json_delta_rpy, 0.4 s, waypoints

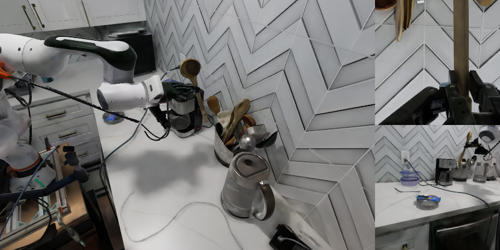R 719 -405 374, 98 -5 -19, 4 100 -3, 16. Camera 332 -927 745, 42 63 -65, 83 -56 0

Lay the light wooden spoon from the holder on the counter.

{"arm": {"position": {"x": -79.5, "y": 159.4, "z": 6.0}, "rotation": {"roll": -1.4, "pitch": 24.2, "yaw": 15.6}, "grip": 0.00}}
